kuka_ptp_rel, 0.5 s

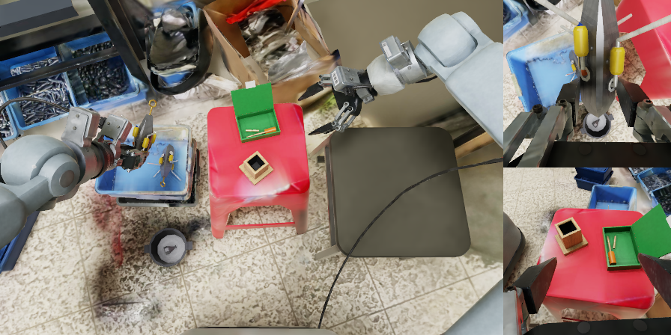R joints 54 48 -104 73 79 9 -74, 508 -106 553, -16 77 -62, 98 21 0, 84. L joints 73 44 -32 -122 -132 32 -7, 445 263 513, 42 -18 -89, -35 -94 2, 35. Camera 154 3 1285, 31 1 -95, 0 -100 -1

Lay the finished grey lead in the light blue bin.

R: PTP_REL {A1 -4.70, A2 2.64, A3 0.71, A4 -5.63, A5 1.01, A6 2.88, A7 -0.53}
R: GRIP(85.4)
L: PTP_REL {A1 5.34, A2 3.44, A3 3.95, A4 4.30, A5 -5.83, A6 -5.56, A7 -1.92}
L: GRIP(0.0)
